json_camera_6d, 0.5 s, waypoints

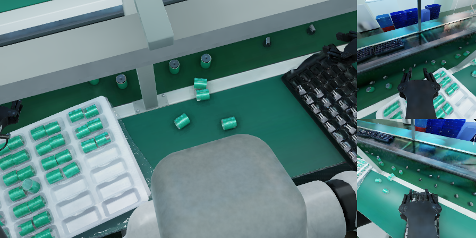R 369 -179 970, -56 -36 75, 73 -65 23, 44. L -390 -49 927, 4 -69 72, 99 11 6, 40. Camera 1050, 0 -34 -94
{"right": {"position": [0.369, -0.179, 0.970], "rotation": [-0.406, -0.671, -0.621, 0.726, -0.649, 0.227], "gripper": 0.044}, "left": {"position": [-0.390, -0.049, 0.927], "rotation": [0.122, -0.714, -0.690, 0.992, 0.113, 0.059], "gripper": 0.040}}

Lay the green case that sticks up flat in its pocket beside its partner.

{"right": {"position": [0.308, -0.134, 1.005], "rotation": [-0.553, -0.537, -0.637, 0.479, -0.830, 0.284], "gripper": 0.042}, "left": {"position": [-0.375, 0.022, 0.940], "rotation": [0.556, -0.805, -0.206, 0.827, 0.559, 0.048], "gripper": 0.038}}
